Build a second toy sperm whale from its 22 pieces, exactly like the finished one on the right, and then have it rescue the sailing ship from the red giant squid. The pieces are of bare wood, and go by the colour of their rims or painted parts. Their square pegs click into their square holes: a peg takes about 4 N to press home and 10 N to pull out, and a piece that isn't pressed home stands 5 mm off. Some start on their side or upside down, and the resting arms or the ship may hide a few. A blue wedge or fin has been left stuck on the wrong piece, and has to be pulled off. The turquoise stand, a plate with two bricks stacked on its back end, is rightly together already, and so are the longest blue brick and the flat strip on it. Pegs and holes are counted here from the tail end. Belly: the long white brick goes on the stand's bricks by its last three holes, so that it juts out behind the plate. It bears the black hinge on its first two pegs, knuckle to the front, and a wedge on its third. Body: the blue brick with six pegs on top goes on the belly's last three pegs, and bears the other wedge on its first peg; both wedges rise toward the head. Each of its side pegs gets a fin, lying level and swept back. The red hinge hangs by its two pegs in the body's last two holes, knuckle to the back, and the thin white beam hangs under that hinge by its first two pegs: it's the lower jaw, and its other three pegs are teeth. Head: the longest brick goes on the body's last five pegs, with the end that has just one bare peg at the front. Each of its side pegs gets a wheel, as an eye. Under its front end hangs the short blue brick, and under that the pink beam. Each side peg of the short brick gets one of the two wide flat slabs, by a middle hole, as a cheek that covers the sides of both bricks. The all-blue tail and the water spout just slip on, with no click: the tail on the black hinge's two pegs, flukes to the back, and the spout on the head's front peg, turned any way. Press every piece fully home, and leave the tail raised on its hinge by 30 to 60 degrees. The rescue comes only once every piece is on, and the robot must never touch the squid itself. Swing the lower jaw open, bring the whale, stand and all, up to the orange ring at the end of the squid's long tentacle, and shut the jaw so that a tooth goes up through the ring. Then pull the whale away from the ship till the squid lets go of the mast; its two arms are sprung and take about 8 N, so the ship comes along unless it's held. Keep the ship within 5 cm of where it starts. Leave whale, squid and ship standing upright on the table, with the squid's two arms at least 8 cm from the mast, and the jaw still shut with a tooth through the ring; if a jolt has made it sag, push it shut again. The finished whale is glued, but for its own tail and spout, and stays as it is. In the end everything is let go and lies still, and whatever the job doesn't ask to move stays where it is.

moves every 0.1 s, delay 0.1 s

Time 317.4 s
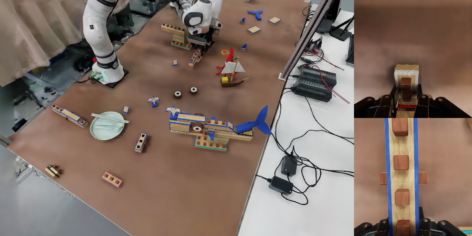C555 R535719540500600500410500544037e446580507 L541722550477585452590500457031e520588655

R502500498
R502500498
R502500498
R502500498
R502500498
R502500498
R502500498
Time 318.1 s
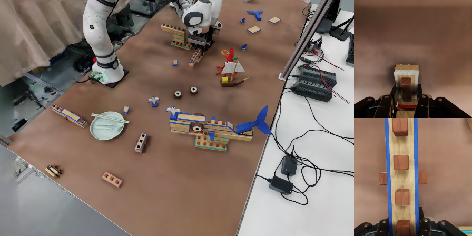C555 R535719540500600500410500544037e446580507 L541722550477585453590500457031e520588655

R501500498
R501500498
R501500498
R501500498
R501500498
R500501498497500501490
R499501499494500503490
R499501499494500503490
R500502500495499502490
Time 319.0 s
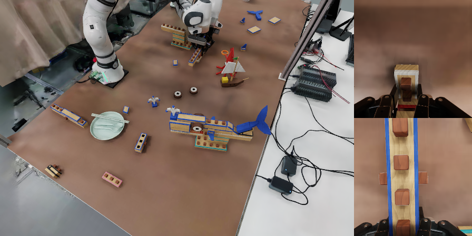C555 R535719539498600498411499545037e446580508 L541722550477585453590500457031e520588656

R501503500496499501514
R501503501497499501507
R500502500497499501507
R500502501497499500500
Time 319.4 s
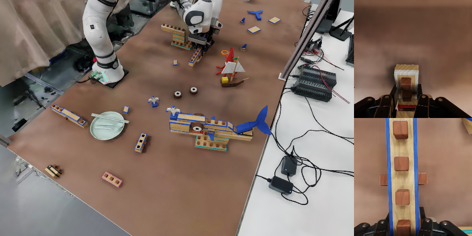C555 R535718538497600497411499545045e447580509 L541722550477585453590500457031e520588656

R500504503
R499505504
R499505503
R501504501
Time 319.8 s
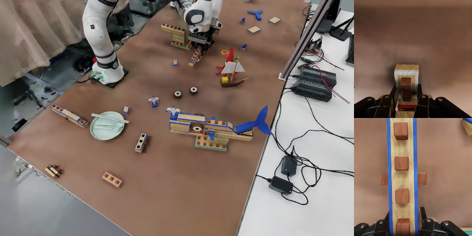C555 R534719539497600495410500544044e447581509 L541722550477585453590500457031e520588656

R502502500
R502502500
hold
hold
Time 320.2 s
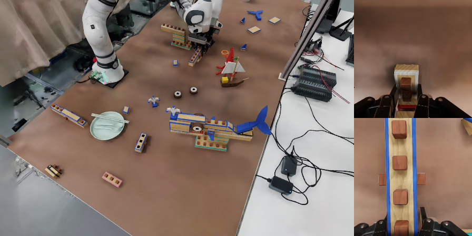C555 R535719539497600495410500544044e447581509 L541722550477585453590500457031e520588656

R504495506503500498500
R507490511506500497500
R506490510506500497500
R501492508505500499500
R498493506504500500500
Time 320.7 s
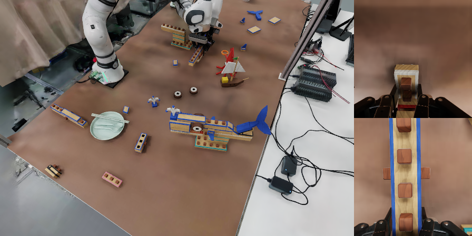C555 R537718541500600496410502544044e447581509 L541722550477585453590500457031e520588656

R497493505504501500500
R497493505504501500460
R497493505504501500460
R496494503503500501460
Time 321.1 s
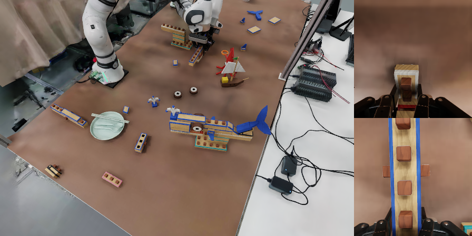C555 R537718542500600497410501545036e447581509 L541722551477585453590501457031e520588656

R497494501503500500464 L498499498
R497494501502500500464 L498499498
R497494501501500500464 L498499498
R497494501 L498499498
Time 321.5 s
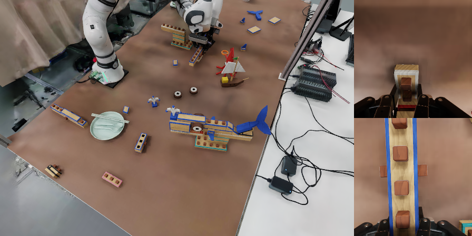C555 R537718542500600500411500545036e447581509 L541722550477585453590501457031e520587656

R497495501 L499499499
R498495501
R499496501
R500498502
